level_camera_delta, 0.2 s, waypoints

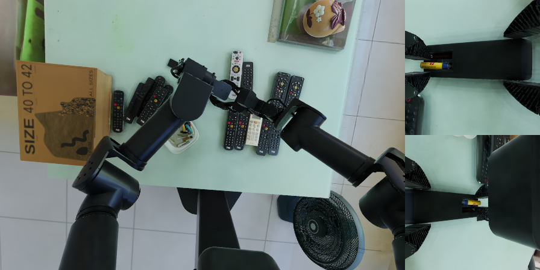R 53 765 70, -74 57 35, 43 0 90, 51. L -71 752 121, -24 96 11, -43 0 -90, 18. Camera 788, 0 99 -13, 100 0 0

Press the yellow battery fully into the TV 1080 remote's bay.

R500500499499500499459 L498500501500500500499
